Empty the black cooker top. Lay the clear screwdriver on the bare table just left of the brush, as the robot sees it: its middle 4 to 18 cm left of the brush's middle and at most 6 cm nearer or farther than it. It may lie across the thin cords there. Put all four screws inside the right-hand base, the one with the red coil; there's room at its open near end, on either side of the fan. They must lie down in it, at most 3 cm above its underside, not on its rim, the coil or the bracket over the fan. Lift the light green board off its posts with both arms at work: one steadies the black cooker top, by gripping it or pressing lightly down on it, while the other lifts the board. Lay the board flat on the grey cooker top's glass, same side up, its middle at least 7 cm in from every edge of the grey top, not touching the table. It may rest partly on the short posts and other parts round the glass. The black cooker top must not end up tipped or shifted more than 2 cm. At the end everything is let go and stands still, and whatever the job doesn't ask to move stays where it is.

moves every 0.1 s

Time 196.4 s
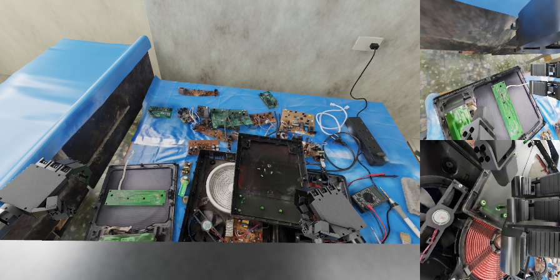C552 R573665305466593512478505403000e577613195 L397642310500600495482505598077e332565257 E500552

R494501509e505505503
R493501509501499500500e507505503
R492501510
R492501512
R492501512
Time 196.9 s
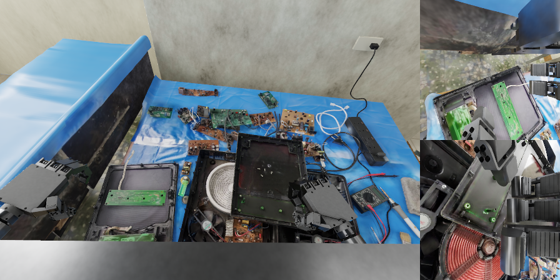C552 R569665311466593513479506402000e578616197 L397642310500600495482505598077e332565257 E500552

R492500512500499500500
R492500511e505506506
R492501511
R493501509
R493500510501499500500
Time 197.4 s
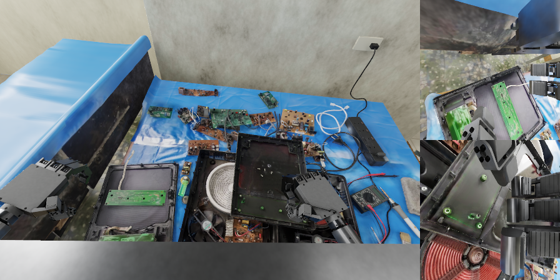C552 R565665317466593513480506402000e578618201 L397642310500600495482505598077e332565257 E500552

R492501511
R492501512
R492501512
R492500511500499500500e506506508
R492500511e507506508
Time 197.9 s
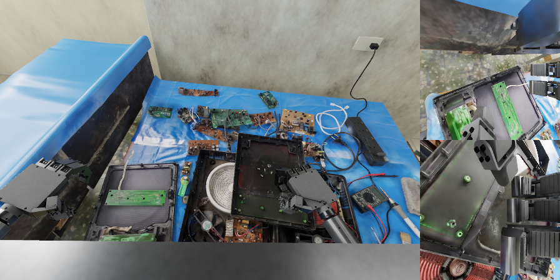C552 R560665323465593513481507402000e578620205 L397642310500600495482505598077e332565257 E500552

R492501511
R493501510500499500500
R493500510
R493500511
R492501512501499500500
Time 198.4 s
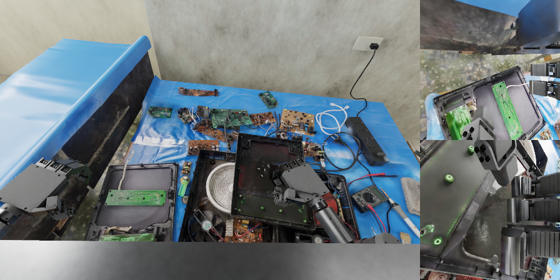C552 R556665328465593513482507402000e579623210 L397642310500600495482505598077e332565257 E500552

R492501512
R491500512
R492501511
R492500511e504505510
R494500510500499500500e506505508
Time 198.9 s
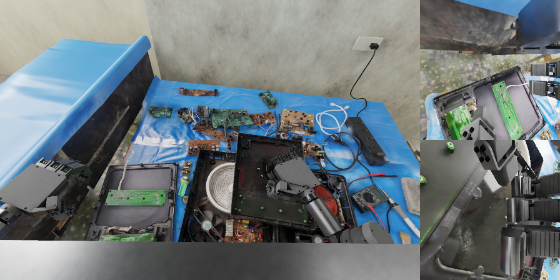C552 R552665334465593513483507402000e579624215 L397642310500600495482505598077e332565257 E500552

R494502510
R492503511
R491503511501499500500
R492502511
R493502511
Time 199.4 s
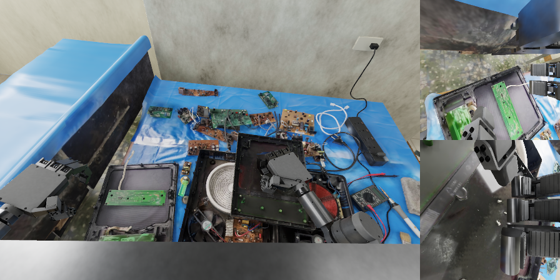C552 R548666340465593513485508401000e578625221 L397642310500600495482505598077e332565257 E500552

R493502510
R494502508500499500500e504503509
R495502507e505503508
R497505504
R498506503
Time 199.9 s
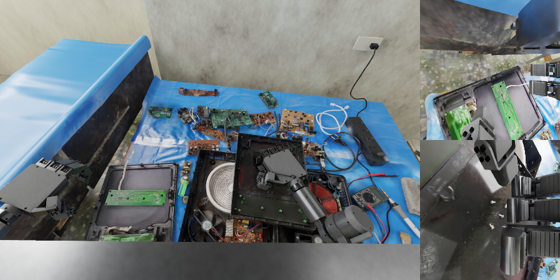C552 R545668343465593513486508401000e578626225 L397642310500600495482505598077e332565257 E500552

R499507502
R498506502
R499506501
R499505501
R499504501
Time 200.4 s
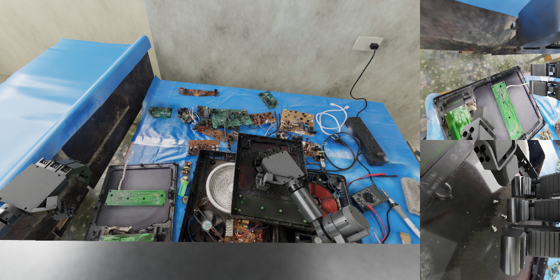C552 R545670344465593513486508401000e577626227 L397642310500600495482505598077e332565257 E500552

R499504501
R500504500e505502502
R500503500e506502501
R500504500
R500504500
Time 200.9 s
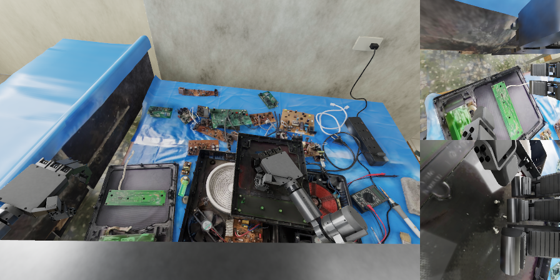C552 R544672344465593513486508401000e578626228 L397642310500600495482505598077e332565257 E500552

R500503500
R500503500
R500503500
R500503500
R500503500
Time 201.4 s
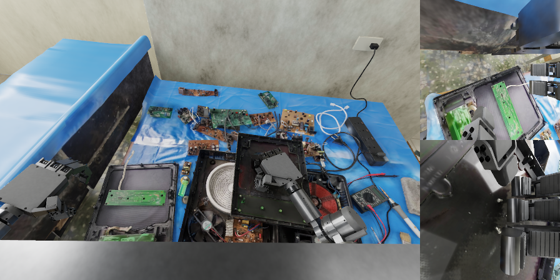C552 R545674344465593513486508401000e578626228 L397642310500600495482505598077e332565257 E500552

R500503500
R500503500
R500503500
R500502500e505502501
R500502500e505502500
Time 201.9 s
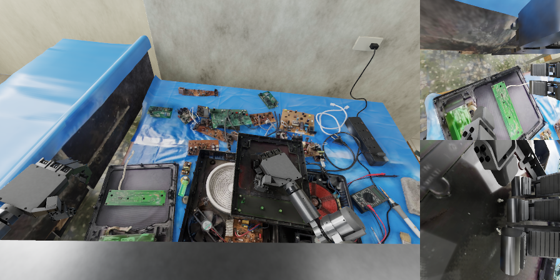C552 R544674345464592513486509401000e578626229 L397642310500600495482505598077e332565257 E500552

R500503500
hold
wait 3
R501501498
R501501497
R501501497
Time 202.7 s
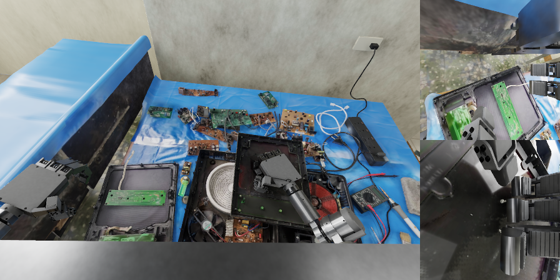C552 R544675344464593513486508401000e578626229 L397642310500600495482505598077e332565257 E500552

R501501498
R501501498
R501502498
R501502498
R501501498
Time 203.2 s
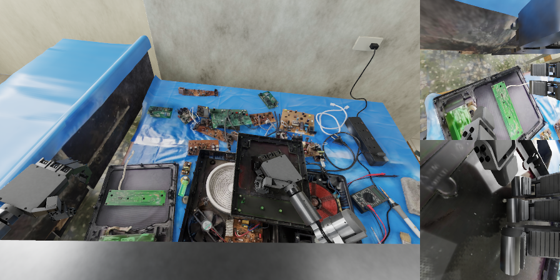C552 R545675343464592513486508401000e578626228 L397642310500600495482505598077e332565257 E500552

R501501498
R501501498
R501501498
R501502498
R501502498
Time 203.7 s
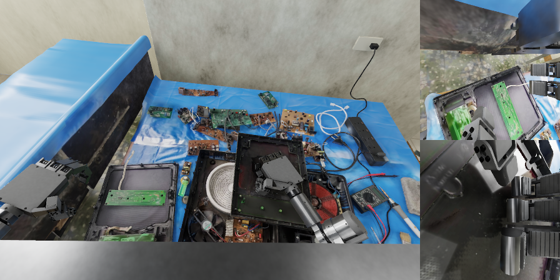C552 R545676342464592513486508401000e578626227 L397642310500600495482505598077e332565257 E500552

R501501498
hold
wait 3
R500501500
R501502499
R501502499
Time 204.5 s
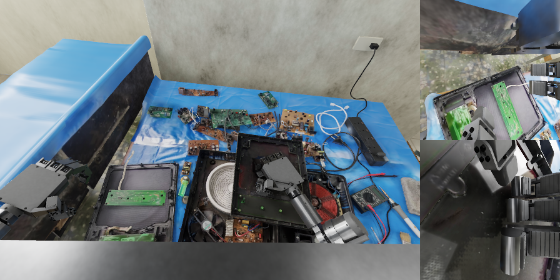C552 R546676342464592513486509401000e578626227 L397642310500600495482505598077e332565257 E500552

R500502500
hold
R500502500
hold
hold
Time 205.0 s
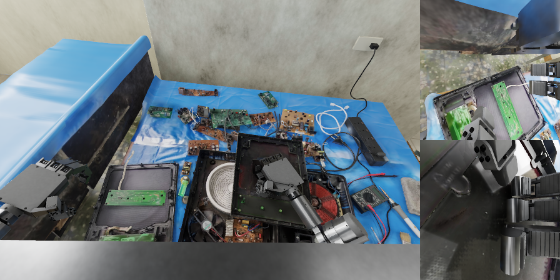C552 R546677341464593513486508401000e579626227 L397642310500600495482505598077e332565257 E500552

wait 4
R500499500
R500497500
R500498501
R499499502
hold
hold
R500501500
R500502500
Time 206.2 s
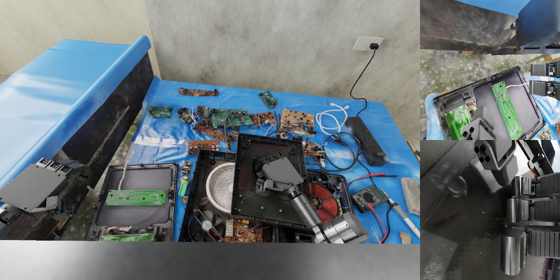C552 R546677342464593513486508401000e579626227 L397642310500600495482505598077e332565257 E500552

R500502500
R500502500
hold
hold
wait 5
R500502500
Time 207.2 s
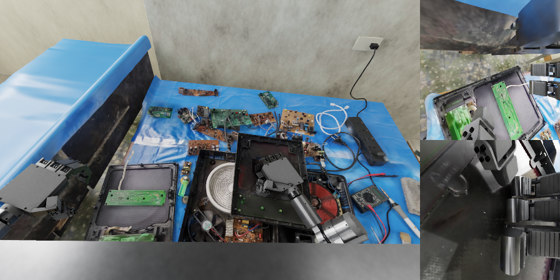C552 R546677342465593513486508401000e579626228 L397642310500600495482505598077e332565257 E500552

R500503500
R500502500
R500502500
R500503500
R500503500
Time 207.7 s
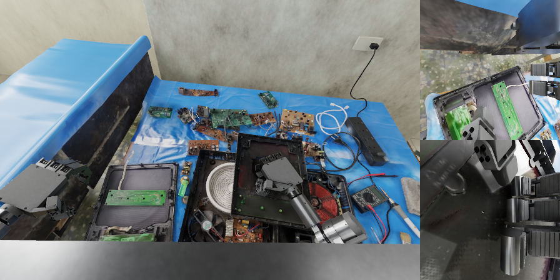C552 R546677342464592513486509401000e578626229 L397642310500600495482505598077e332565257 E500552

R500502500
R500503500
R500503500
hold
hold
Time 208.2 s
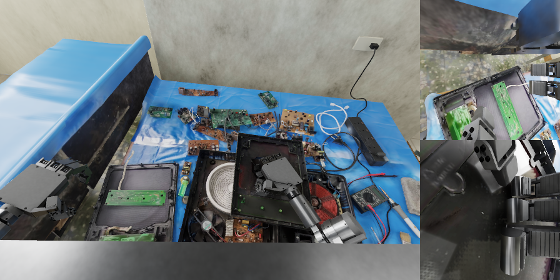C552 R545678342464592514486509401000e578626229 L397642310500600495482505598077e332565257 E500552

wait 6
R500502499
R500503499
R501503499
R500502499
hold
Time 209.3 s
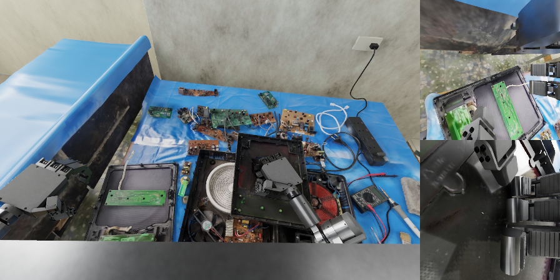C552 R545678342464592514486509401000e578626229 L397642310500600495482505598077e332565257 E500552

R500502499
R500502499
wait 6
R500501500
R500500500
R501499499
R500499499
R500499500
R500498500
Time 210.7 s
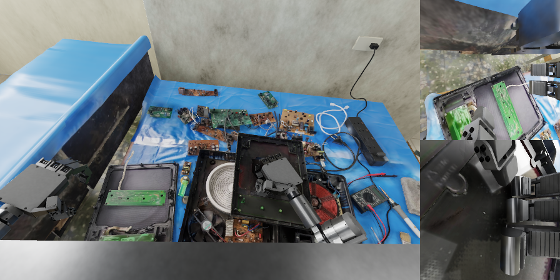C552 R546678342464592513486508401000e578626228 L397642310500600495482505598077e332565257 E500552

R500498500
R500498500
R500497500
R500498500
hold
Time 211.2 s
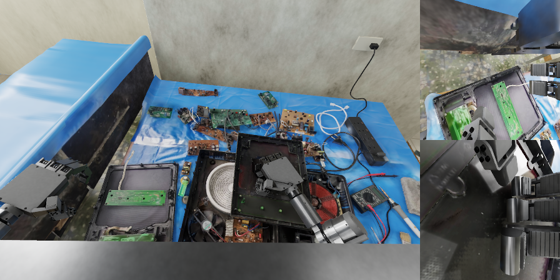C552 R546676342464592513486508401000e578626227 L397642310500600495482505598077e332565257 E500552

hold
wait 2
R500498499
R500496500
R500497500
R500498500
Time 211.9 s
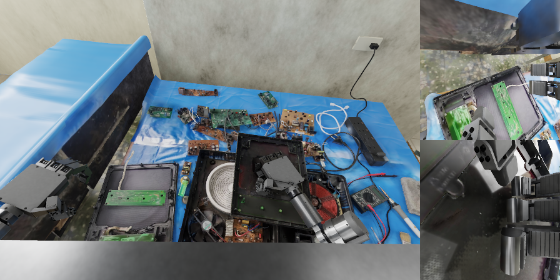C552 R546675342464592513486508401000e579626226 L397642310500600495482505598077e332565257 E500552

hold
hold
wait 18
R500492500
R500484500
R502483499
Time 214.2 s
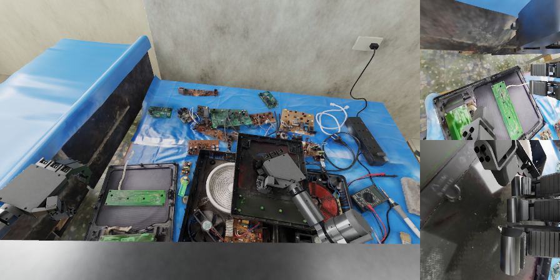C552 R546670342464592513486508401000e581627224 L397642310500600495482505598077e332565257 E500552

R503484497
R505490493
R508495490
R509497489
R509498489500501500500
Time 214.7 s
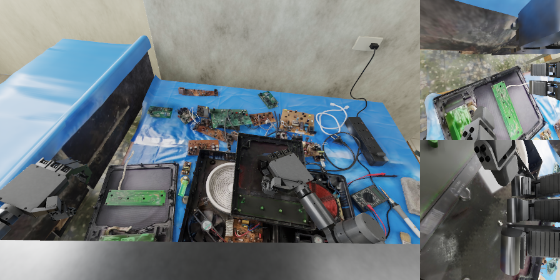C552 R549666338464592513485508401000e585627218 L397642310500600495482505598077e332565257 E500552

R508498490
R507498490
R508500489500501500500
R509501488
R509501488
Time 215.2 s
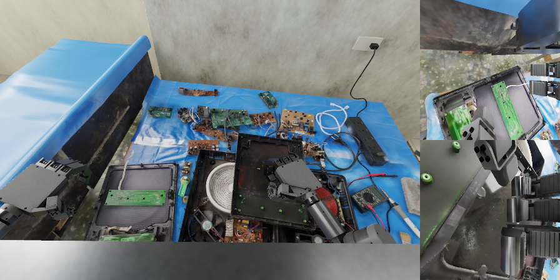C552 R553665332464592513484508402000e586625212 L397642310500600495482505598077e332565257 E500552

R508501489499501500500
R508501489
R509501489
R509501489
R509501488
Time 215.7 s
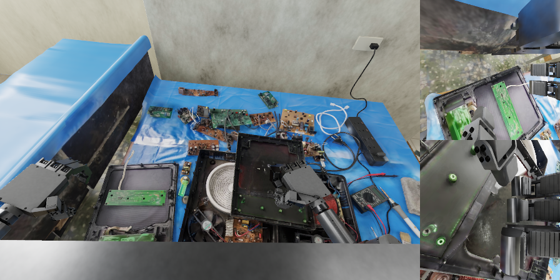C552 R558665326464592513483507402000e587624207 L397642310500600495482505598077e332565257 E500552

R508501488500501500500
R508501489
R508501489
R509501489500501500500
R509501488
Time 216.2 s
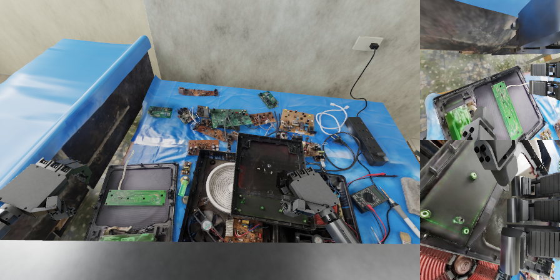C552 R562666320465593514482507402000e587621202 L397642310500600495482505598077e332565257 E500552

R508500488
R508500489
R509501489499501500500
R509501489
R508501489
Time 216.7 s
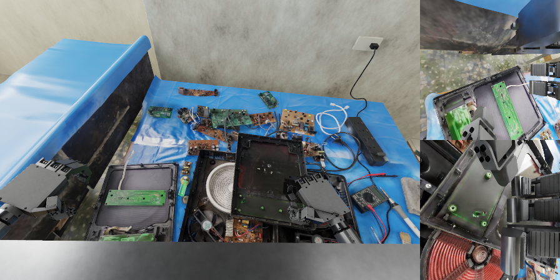C552 R567666314465593513480506402000e587619198 L397642310500600495482505598077e332565257 E500552

R508501489500501500500
R509501488
R509501488
R508500489
R508500489500501500500
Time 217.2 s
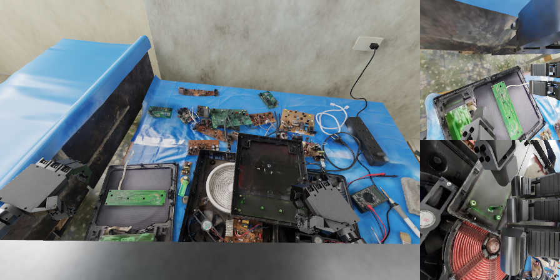C552 R571666308465593514479507402000e587616194 L397642310500600495482505598077e332565257 E500552

R508501489
R508501489
R509500489
R509501488500501500500
R509501488
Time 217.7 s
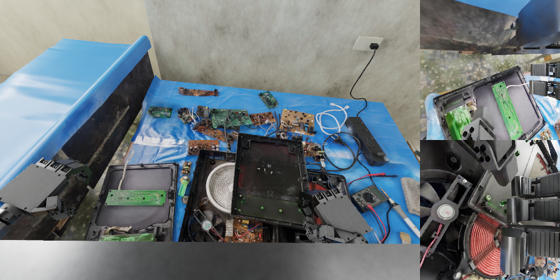C552 R576666303465593515478507403000e587613190 L397642310500600495482505598077e332565257 E500552

R508500489
R508500489499501500500
R508501489
R508502489
R509501489500501500500
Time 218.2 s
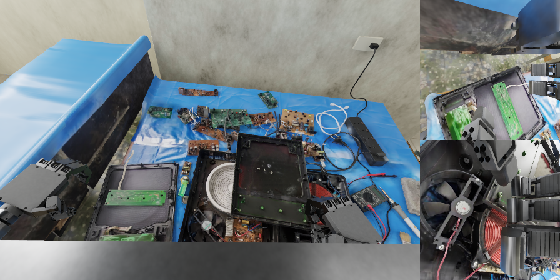C552 R581666297466593514476506403000e587611187 L397642310500600495482505598077e332565257 E500552

R509501488
R508500489
R508500489
R509501489500501499500
R509501489
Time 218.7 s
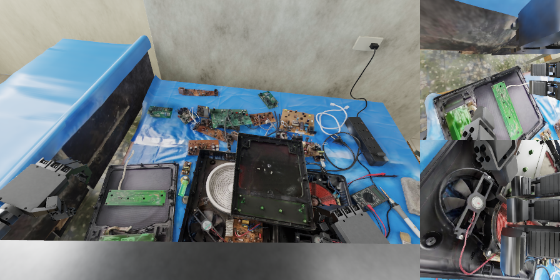C552 R585666291467593515475506403000e587608185 L397642310500600495482505598077e332565257 E500552

R508501488
R508501488
R508500489500501500500
R509500489
R509501489
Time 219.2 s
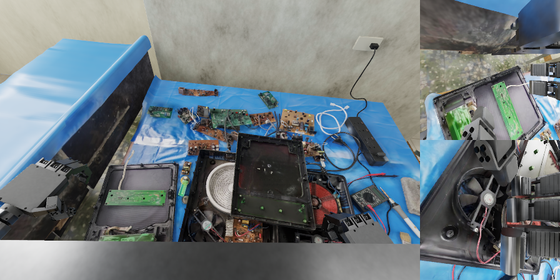C552 R590666285467593515474506404000e588606183 L397642310500600495482505598077e332565257 E500552

R509501489500501500500
R508501489
R508501488
R508500489499501500500
R509501489
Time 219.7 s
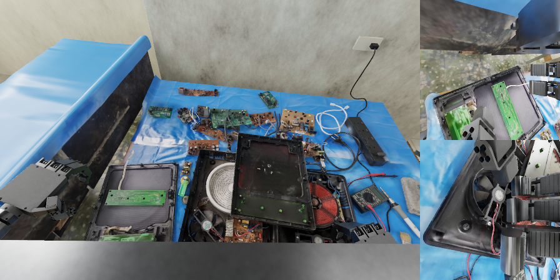C552 R594667279467593515472506404000e588604181 L397642310500600495482505598077e332565257 E500552

R509503489
R509503489e496501502
R508503489500501500500e494501503
R508503490
R508503490
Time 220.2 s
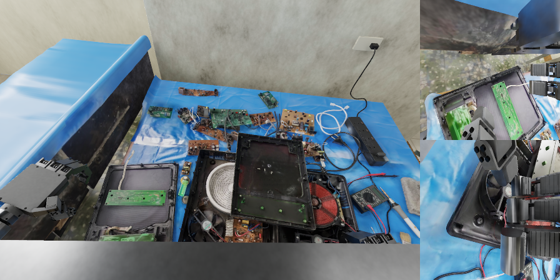C552 R598668274467593515471505404000e588604181 L397642310500600495482505598077e332565257 E500552

R506506491499501500500
R505510493
R505511494499500500500
R505510494
R503506496499500500500e497504504
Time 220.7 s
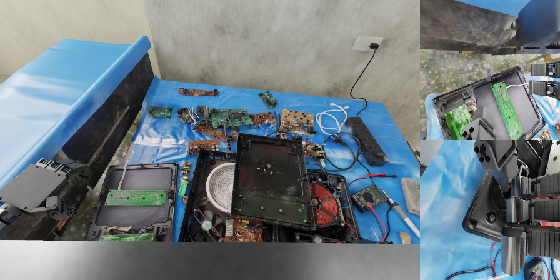C552 R601673269467594513471503404000e590604181 L397642310500600495482505598077e332565257 E500552

R501506499e495504505
R500508500499500499500
R500509500
R500508500
R500508500499500500500
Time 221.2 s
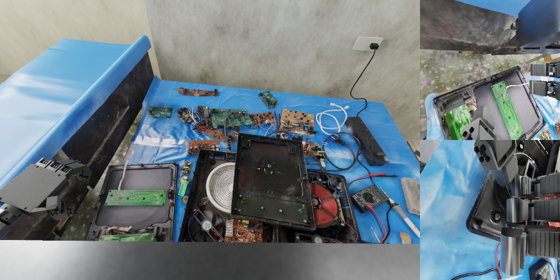C552 R601677269468594512471502404000e590606183 L397642310500600495482505598077e332565257 E500552

R500507500
R501505500
R500505500
R500505500499500500500
R500505500
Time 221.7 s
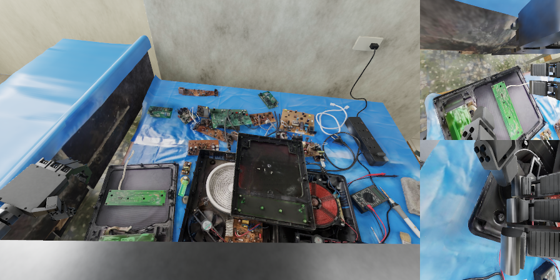C552 R602680269468594511471501404000e591607184 L397642310500600495482505598077e332565257 E500552

R500504500
R500504500
R500504500
R500503500499500499500
R500503500
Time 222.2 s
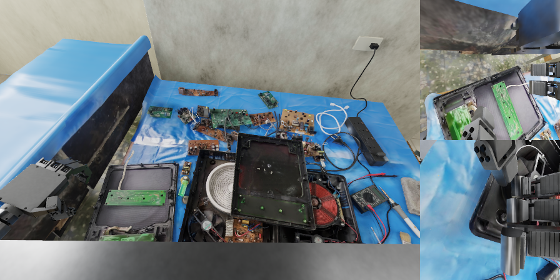C552 R602681269469595510471500404000e591608185 L397642310500600495482505598077e332565257 E500552

R500503500
R500503500
R500503500
R500502500
R500502500
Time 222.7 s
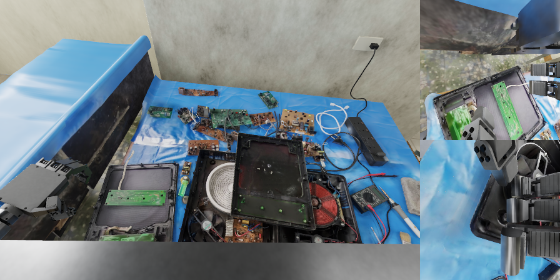C552 R602683269469595509471500404000e591609185 L397642310500600495482505598077e332565257 E500552

R500503500
R500503500
R500503500
R500503500499500500500
hold
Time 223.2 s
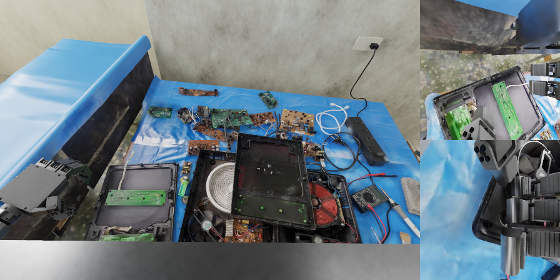C552 R601684268469595509471499404000e591609186 L397642310500600495482505598077e332565257 E500552

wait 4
R500501500
R500502500
R500503500
R500502500
R500502500
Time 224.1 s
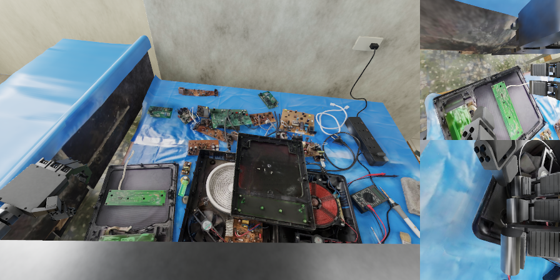C552 R602685269469595508471499404000e592609186 L397642310500600495482505598077e332565257 E500552

R500503500
R500503500
R500502500
R500502500
R500503500
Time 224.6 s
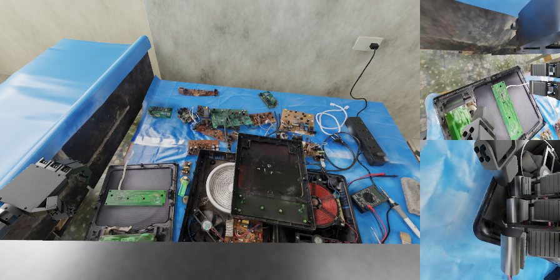C552 R602686269469595509471499404000e592610186 L397642310500600495482505598077e332565257 E500552

R500500500
R500500500
hold
hold
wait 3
R500502500
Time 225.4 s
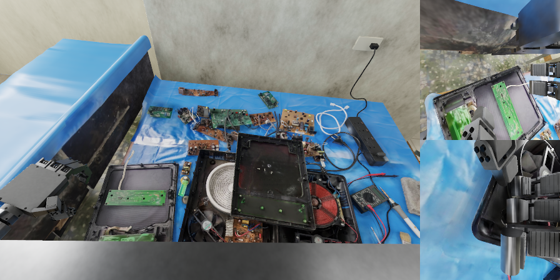C552 R602686269469595509471499404000e592610187 L397642310500600495482505598077e332565257 E500552

R500502500
R500500500
hold
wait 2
R500499500500500500507
R500498500
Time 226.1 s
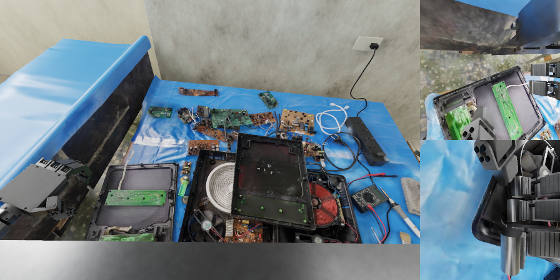C552 R602686269469595509471499404000e592610187 L397642310500600495482505598077e332565257 E500552

R500497500
R500497500
hold
hold
hold
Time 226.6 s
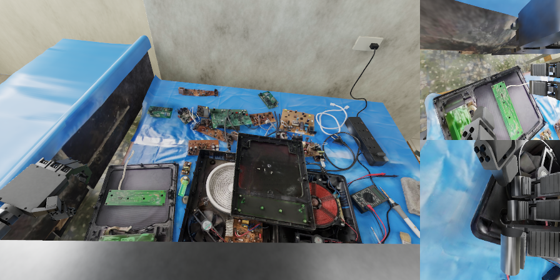C552 R602685269469595509471499404000e592609186 L397642310500600495482505598077e332565257 E500552

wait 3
R500497500500500500514
R500493500500500500509
R500487502
R499483503
R499481504
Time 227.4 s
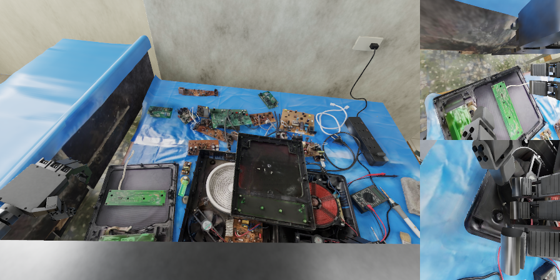C552 R602678270469595509471499404007e590607184 L397642310500600495482505598077e332565257 E500552

R499481504
R499490502
hold
hold
hold
R494489508500497500493
